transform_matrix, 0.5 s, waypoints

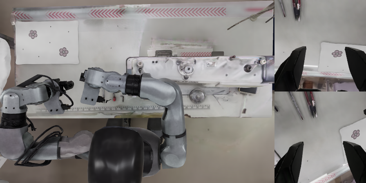R 224 150 155, 1 34 -94, 24 91 33, 54. L 198 261 149, 17 1 -99, -11 99 -1, 54. Camera 198 -35 768, -3 2 -100, 3 -100 -3
right matrix: -0.970 0.242 0.015 0.224 0.232 0.911 0.341 0.150 0.069 0.334 -0.940 0.155; gripper: 0.054
left matrix: -0.979 -0.108 0.171 0.198 -0.109 0.994 0.009 0.261 -0.171 -0.010 -0.985 0.149; gripper: 0.054

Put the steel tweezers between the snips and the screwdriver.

done
